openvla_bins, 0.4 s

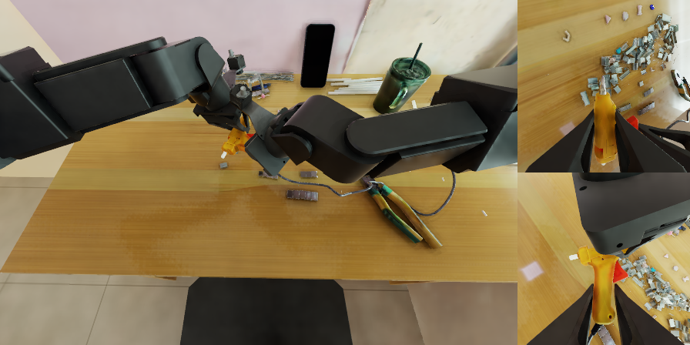R -2 -46 419, -41 6 91, 62 -72 32, 30. L -39 -99 460, 38 42 82, 86 16 -48, 25. Base. Camera 431, 0 -50 -86

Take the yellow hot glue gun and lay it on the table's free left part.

128 127 128 128 128 128 0 129 131 129 126 129 130 0 128 128 128
